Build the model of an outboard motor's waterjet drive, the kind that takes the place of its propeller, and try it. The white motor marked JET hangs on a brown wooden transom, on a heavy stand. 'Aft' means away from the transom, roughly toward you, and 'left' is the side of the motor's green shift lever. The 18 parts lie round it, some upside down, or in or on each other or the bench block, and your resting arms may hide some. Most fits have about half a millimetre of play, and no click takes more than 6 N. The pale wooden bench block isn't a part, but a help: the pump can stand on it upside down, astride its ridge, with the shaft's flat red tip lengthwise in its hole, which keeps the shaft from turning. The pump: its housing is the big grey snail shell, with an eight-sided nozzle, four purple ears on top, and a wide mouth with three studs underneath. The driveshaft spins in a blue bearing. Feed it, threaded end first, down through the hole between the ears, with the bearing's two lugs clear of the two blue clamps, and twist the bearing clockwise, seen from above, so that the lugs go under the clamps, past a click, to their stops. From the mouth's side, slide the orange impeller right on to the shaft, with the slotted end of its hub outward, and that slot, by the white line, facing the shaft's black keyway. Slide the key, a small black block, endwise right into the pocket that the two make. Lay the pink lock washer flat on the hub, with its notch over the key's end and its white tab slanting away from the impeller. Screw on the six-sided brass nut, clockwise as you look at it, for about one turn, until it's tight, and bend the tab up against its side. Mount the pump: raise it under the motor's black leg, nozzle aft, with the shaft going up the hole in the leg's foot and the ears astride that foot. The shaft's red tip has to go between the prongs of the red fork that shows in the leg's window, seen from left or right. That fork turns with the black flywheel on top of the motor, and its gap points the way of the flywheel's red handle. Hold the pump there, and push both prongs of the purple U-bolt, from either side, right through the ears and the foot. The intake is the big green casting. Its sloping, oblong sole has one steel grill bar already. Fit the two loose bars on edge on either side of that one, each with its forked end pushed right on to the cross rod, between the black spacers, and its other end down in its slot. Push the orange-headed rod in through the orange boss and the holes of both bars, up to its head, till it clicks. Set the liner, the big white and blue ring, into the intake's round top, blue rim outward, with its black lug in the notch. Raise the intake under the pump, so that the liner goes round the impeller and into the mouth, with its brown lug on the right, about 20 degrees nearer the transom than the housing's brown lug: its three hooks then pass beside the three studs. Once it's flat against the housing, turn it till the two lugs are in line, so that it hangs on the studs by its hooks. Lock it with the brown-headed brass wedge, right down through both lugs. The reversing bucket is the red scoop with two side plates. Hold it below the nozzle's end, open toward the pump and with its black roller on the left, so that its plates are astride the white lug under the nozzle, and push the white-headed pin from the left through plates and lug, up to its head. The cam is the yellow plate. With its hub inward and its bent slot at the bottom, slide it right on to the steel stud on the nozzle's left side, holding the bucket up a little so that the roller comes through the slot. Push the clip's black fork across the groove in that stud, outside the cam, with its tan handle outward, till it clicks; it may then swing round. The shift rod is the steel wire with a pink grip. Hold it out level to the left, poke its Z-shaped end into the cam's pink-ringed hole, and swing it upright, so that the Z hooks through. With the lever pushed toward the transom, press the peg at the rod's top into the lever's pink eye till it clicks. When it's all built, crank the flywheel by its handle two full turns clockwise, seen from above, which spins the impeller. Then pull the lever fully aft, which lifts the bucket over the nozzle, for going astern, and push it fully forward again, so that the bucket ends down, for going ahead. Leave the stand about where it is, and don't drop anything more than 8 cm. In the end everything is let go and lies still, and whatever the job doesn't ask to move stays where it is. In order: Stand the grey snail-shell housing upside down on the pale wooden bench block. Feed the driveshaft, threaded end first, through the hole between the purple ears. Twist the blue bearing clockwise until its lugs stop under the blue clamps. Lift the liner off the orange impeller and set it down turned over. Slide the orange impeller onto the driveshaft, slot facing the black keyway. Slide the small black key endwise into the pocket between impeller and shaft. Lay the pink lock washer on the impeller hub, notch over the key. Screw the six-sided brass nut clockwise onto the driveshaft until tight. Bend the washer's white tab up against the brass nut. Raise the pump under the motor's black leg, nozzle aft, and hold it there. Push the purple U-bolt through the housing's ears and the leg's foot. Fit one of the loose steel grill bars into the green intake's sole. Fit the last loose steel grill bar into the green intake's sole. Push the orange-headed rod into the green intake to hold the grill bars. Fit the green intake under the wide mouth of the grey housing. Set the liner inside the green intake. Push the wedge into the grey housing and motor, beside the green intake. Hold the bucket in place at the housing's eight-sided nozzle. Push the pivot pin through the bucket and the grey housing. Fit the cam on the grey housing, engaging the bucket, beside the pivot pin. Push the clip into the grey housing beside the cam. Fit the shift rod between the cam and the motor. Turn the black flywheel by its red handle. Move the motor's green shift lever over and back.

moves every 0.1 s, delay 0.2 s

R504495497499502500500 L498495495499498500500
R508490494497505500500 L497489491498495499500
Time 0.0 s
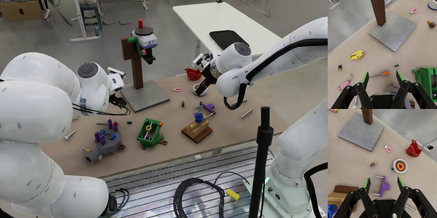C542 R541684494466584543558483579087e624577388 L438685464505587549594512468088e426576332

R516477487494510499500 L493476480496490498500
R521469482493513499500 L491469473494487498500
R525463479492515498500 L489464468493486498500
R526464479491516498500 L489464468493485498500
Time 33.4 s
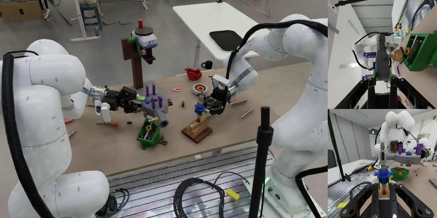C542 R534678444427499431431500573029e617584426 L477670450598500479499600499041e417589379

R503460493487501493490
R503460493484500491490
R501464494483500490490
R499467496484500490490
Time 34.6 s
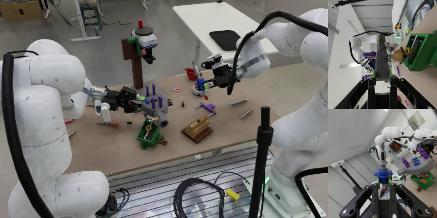C542 R532642440424486436445567550029e617577400 L477670450598500479499600499041e417589379

R490486499483500491490
R490488499483500491490
R489489500484500491490
R488489500484501490490
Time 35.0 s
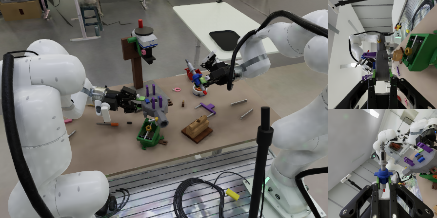C542 R529636440422482440457585531029e617577395 L477670450598500479499600499041e417589379

R488489500484501490490
R488490500484501490490
R488491500484500491490
R489490500484500491490
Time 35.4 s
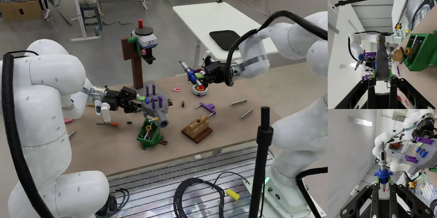C542 R524632440419480445471595509029e617577391 L477670450598500479499600499041e417589379

R489490500484500491490
R489490500484501490490
R488491500484501490490
R487491500484501490490
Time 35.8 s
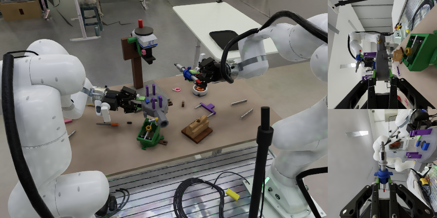C542 R520629440416480449485598486029e617577386 L477670450598500479499600499041e417589379

R487491500484500491490
R487490500484500491490
R488491500484500491490
R488491500484501490490
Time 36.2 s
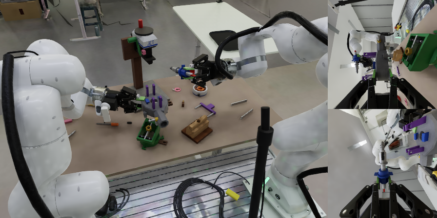C542 R515626441413481454500593463029e617578380 L477670450598500479499600499041e417589379

R488493500484501490490
R488494501484501490490
R487495501483500491490
R486495502483500491490e506500497
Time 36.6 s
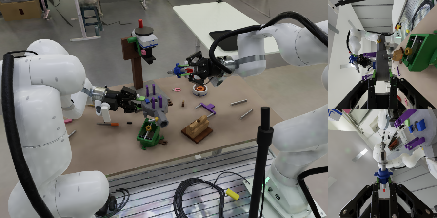C542 R510623441410484459513580441029e618579375 L477670450598500479499600499041e417589379

R485496502484500491490
R485497502484500490490
R484500503484500491490
R483502504484501491490
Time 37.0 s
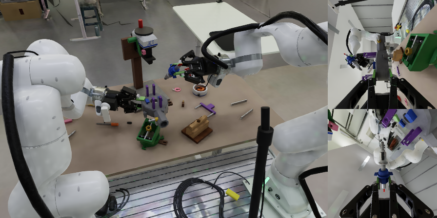C542 R504622442408488462524560424029e620579374 L477670450598500479499600499041e417589379

R480506504484501491490
R479508505484500490490
R477512506484500490490
R478513507485500491490
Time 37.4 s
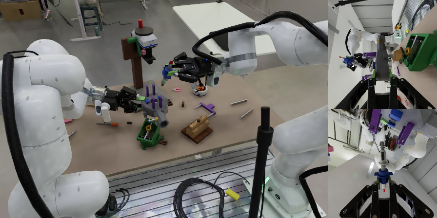C542 R497625443407493465530536412029e619579375 L477670450598500479499600499041e417589379

R486509504491500495490
R489506503494500497490
R491507503493500496490
R488509503493500496490
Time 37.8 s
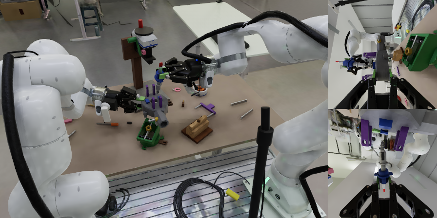C542 R490630445406497466533517407029e616578382 L477670450598500479499600499041e417589379

R490507503495500497490
R493505502496500498490
R496502501
R496502501498500499490
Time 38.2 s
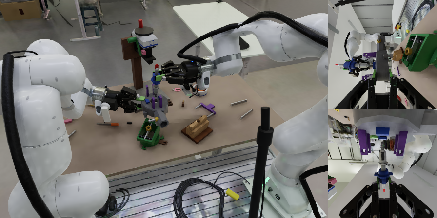C542 R487633446406499466534506406029e615577386 L477670450598500479499600499041e417589379

R495503501498500499490
R494504501498500498490
R494504502497500498490
R496502501
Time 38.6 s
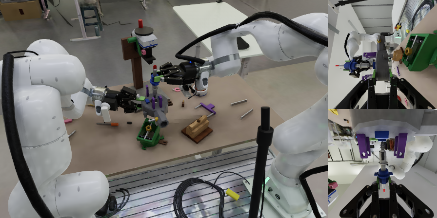C542 R485635446406500466534503406029e614577388 L477670450598500479499600499041e417589379

R498501500
hold
hold
hold
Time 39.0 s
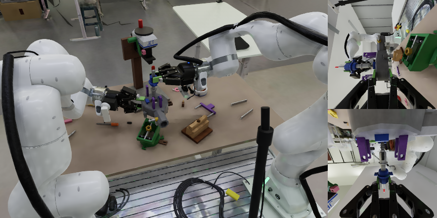C542 R484636447406500466534500406029e614577390 L477670450598500479499600499041e417589379

hold
R499501499
R499503499
R500509500
R500513500
R500516500
R500516500
R500515500
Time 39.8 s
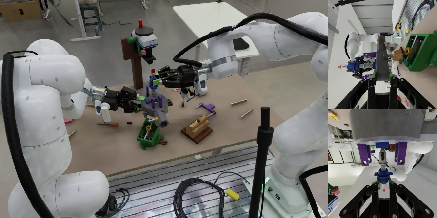C542 R484640447406501466534500406029e613577392 L477670450598500479499600499041e417589379

R500515500
R499513500
R499512500
R499511500
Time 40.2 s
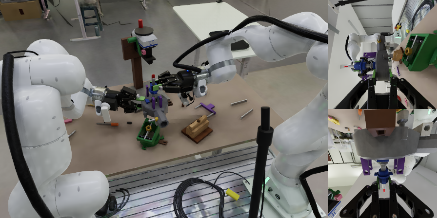C542 R484646447406501466534500406029e612577396 L477670450598500479499600499041e417589379

R500510500
R500510500
R500509500
R500506500
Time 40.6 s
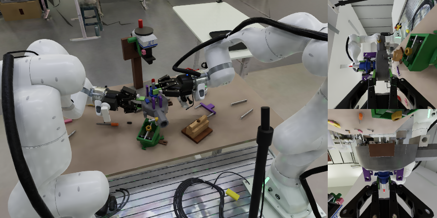C542 R483651447406501466534500406029e611578400 L477670450598500479499600499041e417589379

R500505500
R500506500
R500506500
R500505501
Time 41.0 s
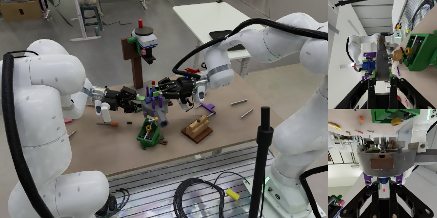C542 R484654447406501466534500406029e610578402 L477670450598500479499600499041e417589379

R500503501
hold
hold
hold
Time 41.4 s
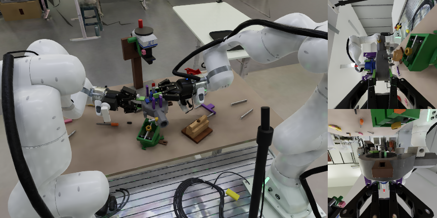C542 R484656447406501466534500406029e610578403 L477670450598500479499600499041e417589379

hold
R500500500
R500501500
R500503500
R500505500500500499490
R500507500
R500506500
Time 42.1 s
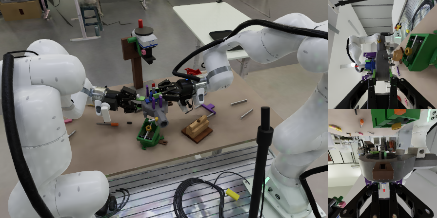C542 R483656447406500466534500406029e610578404 L477670450598500479499600499041e417589379

R500506499
R500506500
R500505500
R500504500
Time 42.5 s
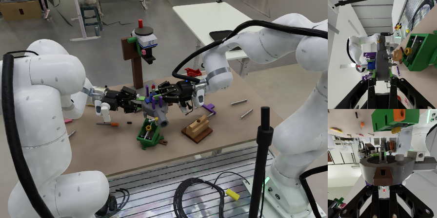C542 R483659447406501466534500406029e609579405 L477670450598500479499600499041e417589379

hold
hold
hold
hold
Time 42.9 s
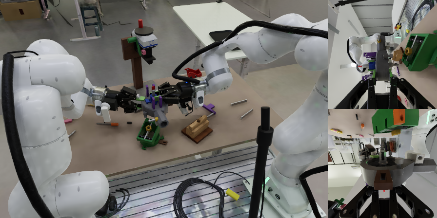C542 R483660447406501466534500406029e609579406 L477670450598500479499600499041e417589379

R500500500500500500514
R500500500500500500508
R500500500500500500508
hold
hold
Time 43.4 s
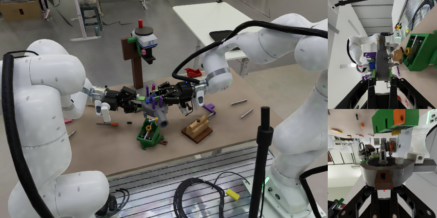C542 R483660447406501466534500406035e609579407 L477670450598500479499600499041e417589379

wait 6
R504500501
R508500502
R517499505
R523498507
R526496505503497500500
